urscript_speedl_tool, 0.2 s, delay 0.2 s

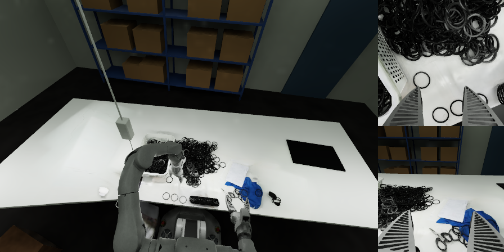R 338 1052 373, 11 37 92, 99 -1 -12, 119. L -59 1184 560, -3 100 1, 84 3 -54, 88. Camera 1280, 2 73 69, 100 -3 0

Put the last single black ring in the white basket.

speedl(in_tool([0.000, 0.000, 0.000, 0.00, 0.00, 0.00]), a=5) # right
rq_move(3) # right
speedl(in_tool([0.006, 0.000, 0.088, -0.01, 0.01, 0.00]), a=5) # left
rq_move(67) # left
